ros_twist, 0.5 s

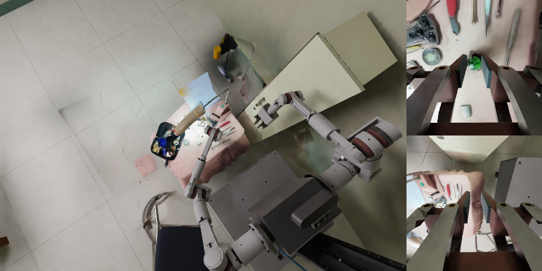R 409 -194 283, 1 9 -100, -100 0 -1, 19. L 535 -2 26, 0 -22 -98, -100 3 -1, 24. Camera 305 258 1436, 19 -14 -97, -57 -82 0

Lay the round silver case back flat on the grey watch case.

right_twist: {linear: {x: 0.000, y: 0.000, z: 0.000}, angular: {x: 0.00, y: 0.00, z: 0.00}}
right_gripper: {position: 0.020}
left_twist: {linear: {x: -0.008, y: -0.007, z: -0.007}, angular: {x: 0.01, y: -0.01, z: -0.01}}
left_gripper: {position: 0.039}
